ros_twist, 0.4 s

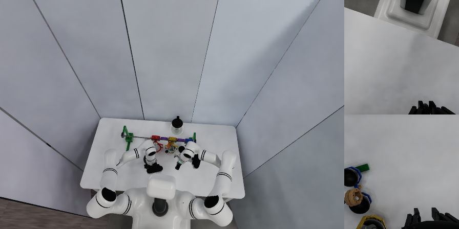R 311 -83 112, 5 16 -99, -96 28 -1, 26. L 290 104 69, -5 5 -100, -31 95 6, 8. Camera -103 -35 1409, 54 1 -84, 6 -100 3

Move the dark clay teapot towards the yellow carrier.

right_twist: {linear: {x: 0.002, y: -0.001, z: 0.000}, angular: {x: 0.00, y: 0.00, z: 0.00}}
right_gripper: {position: 0.026}
left_twist: {linear: {x: -0.015, y: -0.013, z: 0.003}, angular: {x: 0.03, y: 0.12, z: -0.72}}
left_gripper: {position: 0.000}
